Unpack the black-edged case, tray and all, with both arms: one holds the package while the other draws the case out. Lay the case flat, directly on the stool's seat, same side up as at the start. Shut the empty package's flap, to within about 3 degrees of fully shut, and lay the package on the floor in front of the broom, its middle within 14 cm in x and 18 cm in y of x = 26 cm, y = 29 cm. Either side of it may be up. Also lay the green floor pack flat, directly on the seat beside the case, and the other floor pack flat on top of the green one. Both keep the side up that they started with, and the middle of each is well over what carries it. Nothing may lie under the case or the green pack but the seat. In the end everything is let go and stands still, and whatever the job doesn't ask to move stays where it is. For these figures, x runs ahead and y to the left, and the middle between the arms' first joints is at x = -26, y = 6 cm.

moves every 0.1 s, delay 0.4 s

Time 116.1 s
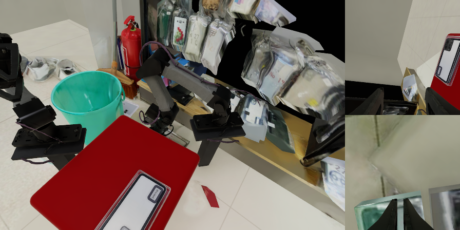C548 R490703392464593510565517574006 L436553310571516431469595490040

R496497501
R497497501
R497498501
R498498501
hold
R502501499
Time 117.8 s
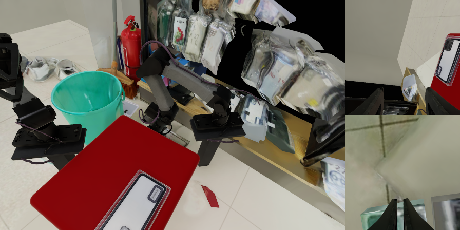C548 R487701393461591511564518575008 L436553310571516431469595490040

R515501480503471496509
R516501479503470496514
R516501479503470495509
R516502478503469495514
R516502478503469495509
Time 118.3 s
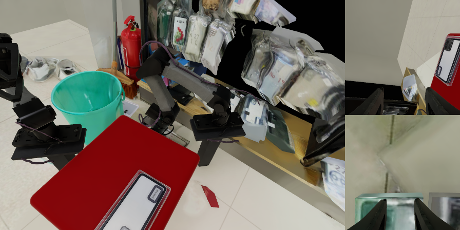C548 R490701391463593508547511588030 L436553310571516431469595490040

R518502478503470495514
R521502478502470494509
R518502482501477495505
R517502483500479495509
R516502483500481495509
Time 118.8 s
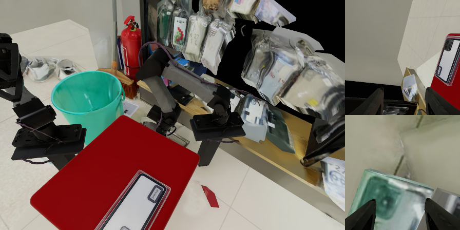C548 R493701385465594502516504599052 L436553310571516431469595490040

R517502482500481495505
R516501484499485495500
R514504488498489496500
R512507490498493496500
R511510491497495497500
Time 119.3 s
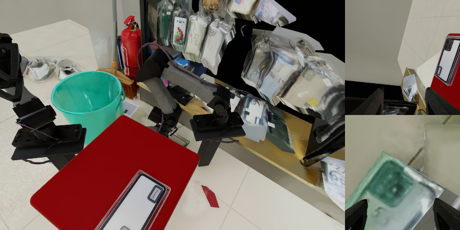C548 R496702382469595499492499600067 L436553310571516431469595490040

R511511491497496497500
R512510491497497496500
R514510491496497496500
R516510490496497495500
R516510490496497495500
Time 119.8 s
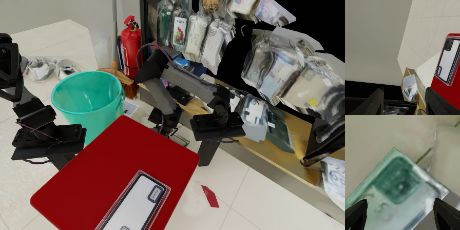C548 R497702380469595498483497599067 L436553310571516431469595490040

R516510490496497495500
R514509491497498496500
R510506494498498497500
R504502497
hold
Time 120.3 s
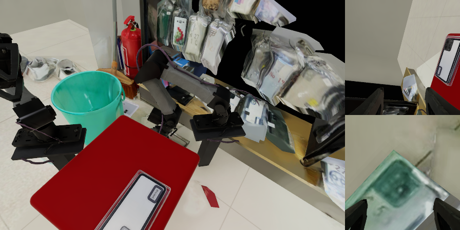C548 R497702380469595497482497598067 L436553310571516431469595490040

hold
hold
hold
R499504500
R499507500
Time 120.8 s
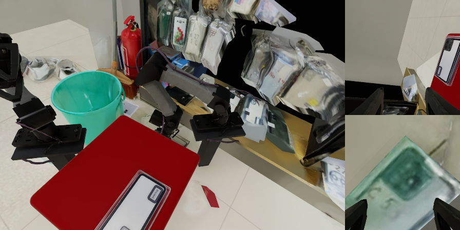C548 R500704378473596494480500598067 L436553310571516431469595490040

R500507500
R503508500
R502508500
R501509501
R501509501
R501509501501501499500
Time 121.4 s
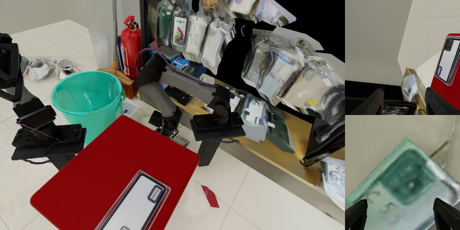C548 R499706378473596494480500598067 L436553310571516431469595490040

R502508500
R503507500
R503507500
R502507500
R502507500
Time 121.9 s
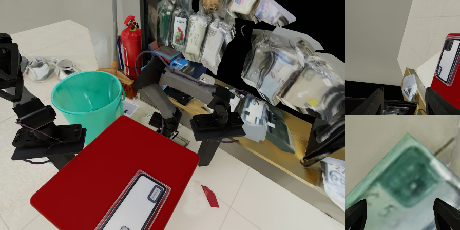C548 R500708378473596494480501598067 L436553310571516431469595490040

R502506500
R502506500
R502507500
R502507500
R502506500
R502506500
R502506500
R502506500
R502506500
R496506503500501501500
R490506506500501503500
R484506508499502505500
R479506511499502506500
R474506512499503507500
R468506515500503509500
R463506518501505510500
R458506520501505512500
R452506523502507512500
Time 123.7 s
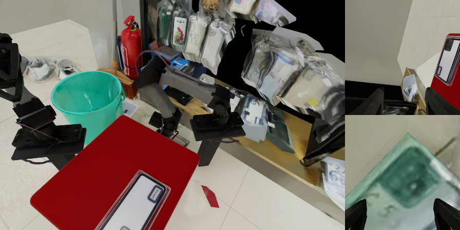C548 R500708378473596492480503598067 L436553310571516431469595490040

R447506526502510513500
R443506529503513514500
R439507532503516515500
R436507536505519515500
R434507538506520516500
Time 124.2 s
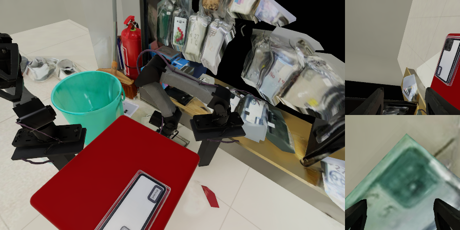C548 R499708378473596490481505598067 L436553310571516431469595490040

R436507537507517516500
R439508538507518515500
R444508538508519513500
R448508540508522512500
R452508541509524511500
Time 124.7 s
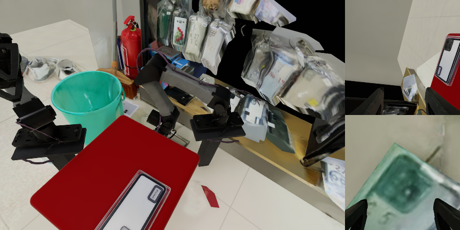C548 R495708380470595491494508600067 L436553310571516431469595490040

R500500500500500500500
R500500500500500500500
R504501496
R503501497
R504501497
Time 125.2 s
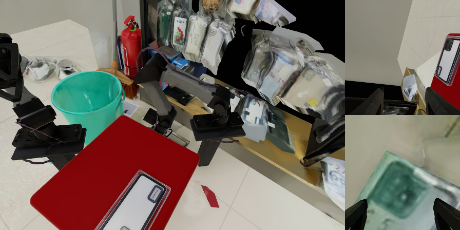C548 R488707383465594495504507600067 L436553310571516431469595490040

R504501498
R504501498
R505501498
R504498498
R505496499
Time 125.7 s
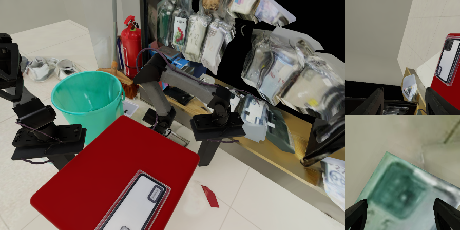C548 R488707383465593495503506600068 L436553310571516431469595490040

R505493499
R503490500
R501486501500502501500
R498481503
R505481497499508497495
R511481491498513492495
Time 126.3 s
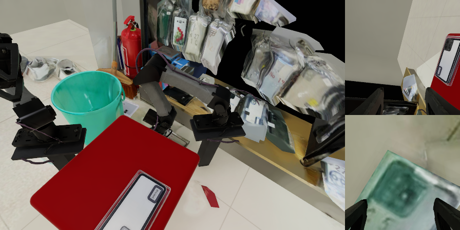C548 R489707382465594495502506600068 L436553310571516431469595490040

R517482487498517488492
R522484486498520485494
R527488487499523483491
R530490487499524482494
R532492487499524481492
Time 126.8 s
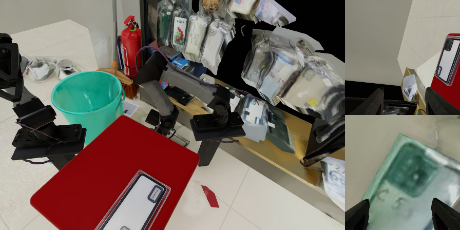C548 R495704377471595492507510599062 L436553310571516431469595490040

R533492486499525480494
R533493486499525480491
R532494486499523481494
R524494492500519486500
R520495493499517487495
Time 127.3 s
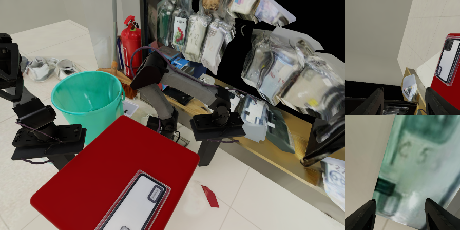C548 R506702368491599491529511595048 L436553310571516431469595490040

R519496493499515488495
R519497491499513488500
R517498491499511490500
R514499493499509491500
R511502496499507493500
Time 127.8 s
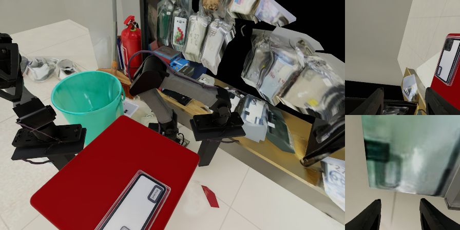C548 R516702363507599489550506586038 L436553310571516431469595490040

R509505499500505494500
R508507500500504495500
R506508500500503496500
R505507500500502496500
R503505501500502497500
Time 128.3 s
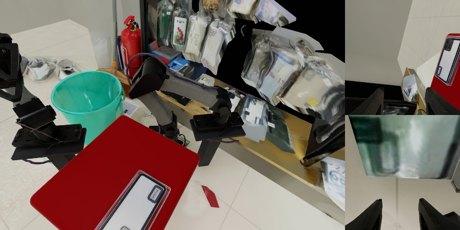C548 R520702360513598486558503581037 L436553310571516431469595490040

R501502501
R502500501
R502500501
R502500501
R502500501
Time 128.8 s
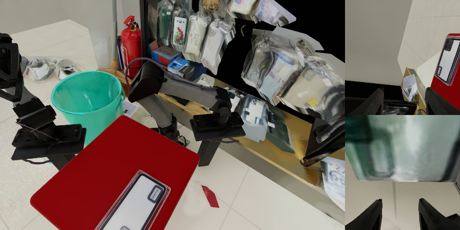C548 R521705360515598486559502581037 L436553310571516431469595490040

R503500501
R504499501
R504499501
R503499501
hold
hold
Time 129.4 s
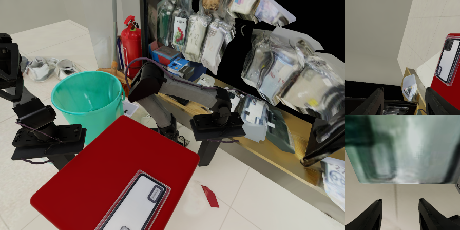C548 R520705360516598486560502580037 L436553310571516431469595490040

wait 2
R501504498500501500500
R503508496500501499500
R503513496500501498500
R502515497
R500514498
R500512498
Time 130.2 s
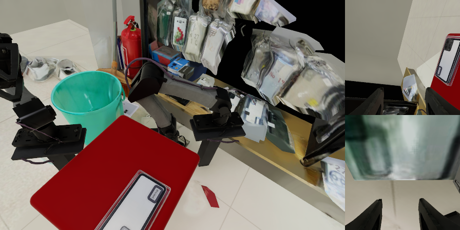C548 R522705360518597486561501580037 L436553310571516431469595490040

R497508500
R493504502501500502500
R489501505502501503500
R486501506503502503500
R479500509504504505500
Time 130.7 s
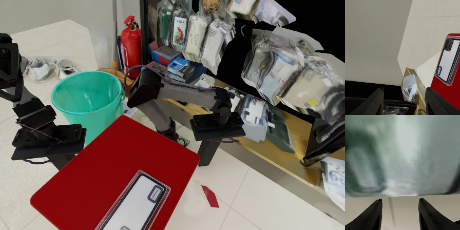C548 R523710359520597486562499579037 L436553310571516431469595490040

R474500511505506506500
R472499515506508507500
R466498517507508508500
R470497515507506508500
R468496515507505508500
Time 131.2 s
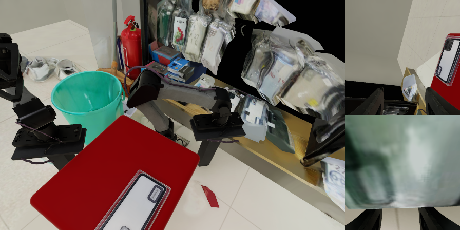C548 R520711360517597486563500578037 L436553310571516431469595490040

R467496515507505508500
R464496516508505509500
R467495515507504509500
R468495515507504509500
R467495515507504509500
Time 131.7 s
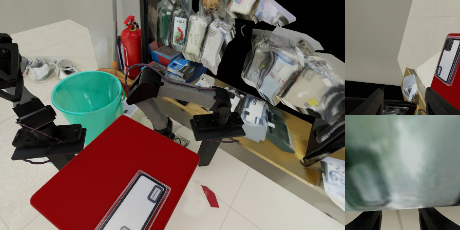C548 R516712362515598487569499572037 L436553310571516431469595490040

R466495515507504509500
R465495515507504510500
R465495516508504510500
R466496515507503510500
R467496514507502510500
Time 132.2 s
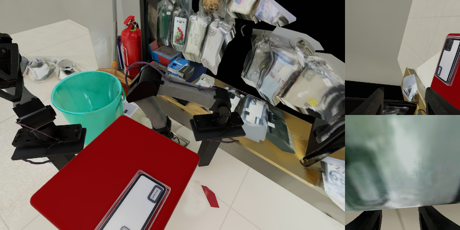C548 R514712364513599489572498569037 L436553310571516431469595490040

R468496513506502510500
R469496512506502510500
R469496512506501510500
R469496512506501510500
R469496512506501510500
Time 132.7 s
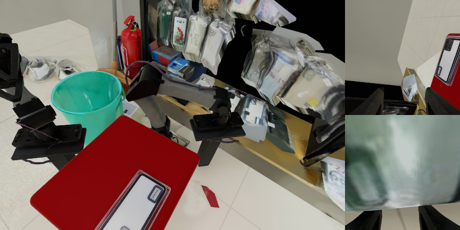C548 R512712365513599491574497567037 L436553310571516431469595490040

R471496511505501509500
R480496506503501506500
R493497502
R502499499
R505500498
R505500498
R505500498
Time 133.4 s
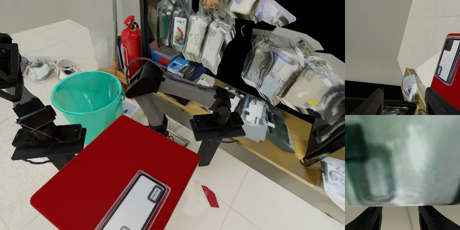C548 R503711369503600496575500566037 L436553310571516431469595490040

R505500498
R505500498
R505500498
R505500498
R504500498
R504500498
R500500500500501500500
R496500502501503501500
R489500505503507502500
R482500509505510504500
R474500514508512506500
R470500518510514507500
R465500522512515508500
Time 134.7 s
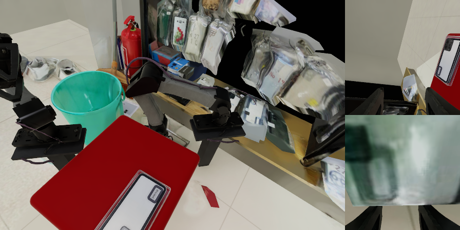C548 R503711369503600497576500565037 L436553310571516431469595490040

R467499522513514508500
R474499519511511506500
R479498518511510505500
R481499516510509505500
R482499515510508505500
